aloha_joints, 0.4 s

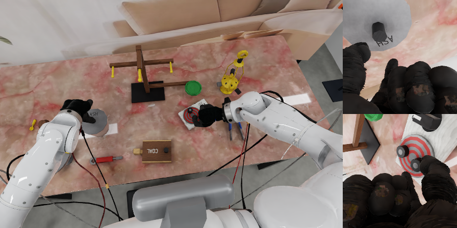R joints -49 -25 17 -89 -122 -13 -46, 416 -219 77, 34 5 -94, 3 -100 -4, 29, tips 10 -125 199, 7 -169 198, 8 -122 130, 21 -121 123, 31 -118 111. L joints 79 -40 -63 -114 61 17 -44, 468 251 153, 7 -25 -97, 96 26 0, 40, tips -14 116 191, -12 171 194, -1 122 125, 9 123 120, 18 125 100. Camera 78 -32 914, 40 -7 -91, -17 -99 0
[1.378, -0.704, -1.104, -1.984, 1.058, 0.294, -0.775, 0.42, -0.014, 0.116, 0.191, -0.012, 0.171, 0.194, -0.001, 0.122, 0.125, 0.009, 0.123, 0.120, 0.018, 0.125, 0.100, -0.851, -0.435, 0.305, -1.547, -2.129, -0.219, -0.811, 0.31, 0.010, -0.125, 0.199, 0.007, -0.169, 0.198, 0.008, -0.122, 0.130, 0.021, -0.121, 0.123, 0.031, -0.118, 0.111]

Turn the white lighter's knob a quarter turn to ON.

[1.379, -0.703, -1.104, -1.984, 1.058, 0.293, -0.775, 0.44, -0.013, 0.116, 0.191, -0.012, 0.171, 0.194, -0.001, 0.122, 0.125, 0.009, 0.123, 0.120, 0.018, 0.125, 0.100, -0.790, -0.465, 0.281, -1.421, -2.297, -0.093, -0.952, 0.30, 0.010, -0.124, 0.200, 0.007, -0.168, 0.198, 0.008, -0.122, 0.130, 0.021, -0.121, 0.123, 0.031, -0.118, 0.111]
